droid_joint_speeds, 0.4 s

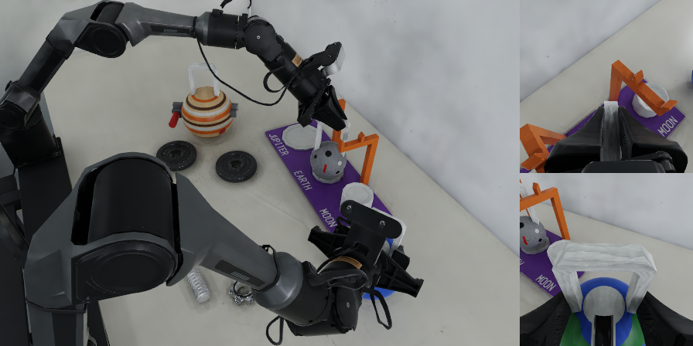R joints -16 109 -51 -69 -43 40, 457 -285 120, 77 43 -48, 48 -88 -1, 62. L joints -28 137 -125 -20 39 28, 549 -37 155, 51 -51 -69, -70 -71 0, 13. Camera 126 -558 669, 31 64 -71, 89 -45 -1

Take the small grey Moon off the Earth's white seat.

[0.00, 0.00, 0.00, 0.00, 0.00, 0.00, 0.79, 0.00, 0.00, -0.08, 0.03, 0.07, -0.04, 1.00]
